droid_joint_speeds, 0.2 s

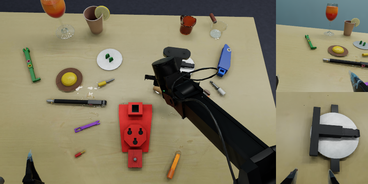R joints 26 125 96 -21 25 26, 538 -129 69, 69 -13 -71, -18 -98 0, 34. L joints 0 3 0 -2 -5 -5, 249 314 140, 99 7 -9, 8 -99 7, 88. Camera 158 -11 746, 42 0 -91, -1 -100 0

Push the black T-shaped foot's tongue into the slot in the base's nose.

[0.00, 0.00, 0.01, -0.01, 0.00, 0.00, 0.61, 0.00, 0.00, 0.00, 0.00, 0.00, 0.00, 0.00]
